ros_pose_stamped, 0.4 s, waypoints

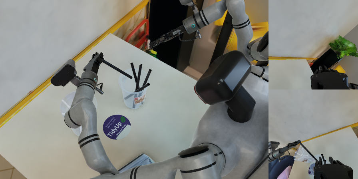R 400 -200 272, 62 54 -57, 14 -79 -60, 34. L 527 2 289, 54 -79 -29, -46 -57 69, 11. Camera -21 495 1088, 35 -47 -81, -80 -60 0
right_pose: {position: {x: 0.4002, y: -0.2003, z: 0.2724}, orientation: {x: -0.884, y: 0.042, z: -0.335, w: 0.324}}
right_gripper: {position: 0.0337}
left_pose: {position: {x: 0.5272, y: 0.0021, z: 0.2890}, orientation: {x: 0.801, y: -0.069, z: 0.377, w: 0.461}}
left_gripper: {position: 0.0112}

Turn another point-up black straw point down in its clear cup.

right_pose: {position: {x: 0.4209, y: -0.1975, z: 0.2923}, orientation: {x: -0.845, y: 0.208, z: -0.298, w: 0.391}}
right_gripper: {position: 0.0341}
left_pose: {position: {x: 0.5367, y: 0.0308, z: 0.3332}, orientation: {x: 0.829, y: 0.149, z: 0.310, w: 0.441}}
left_gripper: {position: 0.0078}
